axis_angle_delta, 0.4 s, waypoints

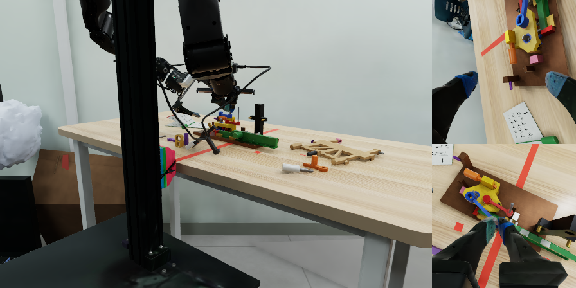R 336 -2 103, 66 26 -71, 36 -93 0, 3. L 383 132 105, 44 -69 -58, -66 19 -73, 93. Camera -400 -547 230, 75 61 -25, 63 -77 0

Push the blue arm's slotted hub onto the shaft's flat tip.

right position: 1.0 1.2 -0.2; rotation: 0.02 -0.04 -1.00 3.8; gripper: 0.0
left rotation: 0.08 -0.74 -0.67 0.1; gripper: 9.4
